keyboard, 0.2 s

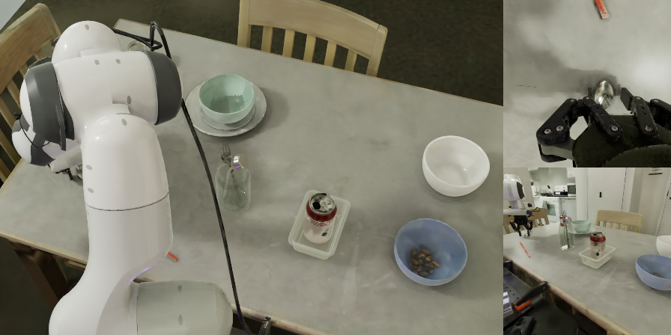R -401 1210 885, 1 100 -1, -91 0 -42, 51. Camera 1227, 0 80 59, 100 0 0

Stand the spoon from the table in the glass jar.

> x1
